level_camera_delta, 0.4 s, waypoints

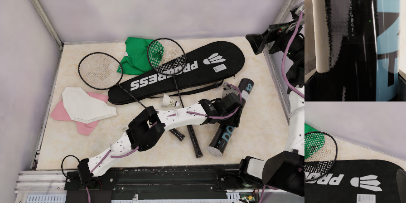R 335 538 548, -43 2 90, 90 1 43, 86. L 313 921 408, 60 71 37, 78 -42 -46, 63. Camera 953, -3 88 48, 100 4 0

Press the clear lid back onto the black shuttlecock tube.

R500500500500500500501 L501497500500500499466
